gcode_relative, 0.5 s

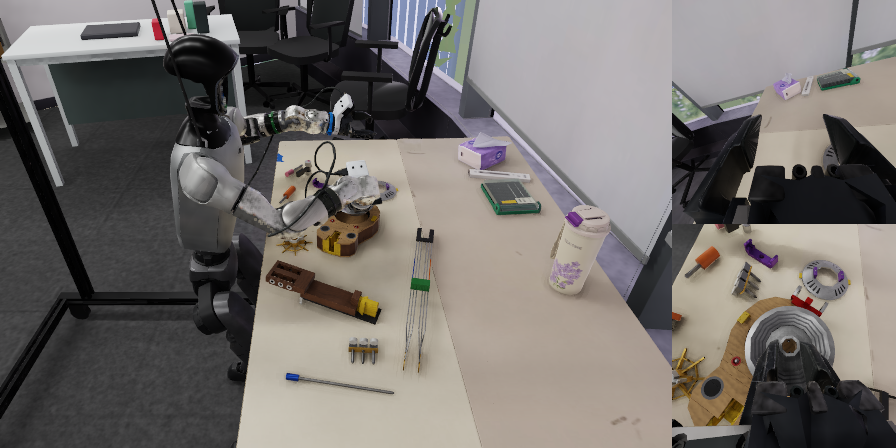R 325 67 75, -7 69 -72, 99 15 5, 23. L 374 331 174, 97 20 -15, 15 -95 -28, 69. Camera 257 -963 768, 1 81 -59, 100 -2 0

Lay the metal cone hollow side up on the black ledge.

T1 G91 G1 X-8.0 Y3.1 Z-11.6 A-0.6 B4.6 C-4.2 S7.0
T2 G91 G1 X-0.1 Y-0.2 Z0.5 A0.0 B0.0 C0.0 S68.2
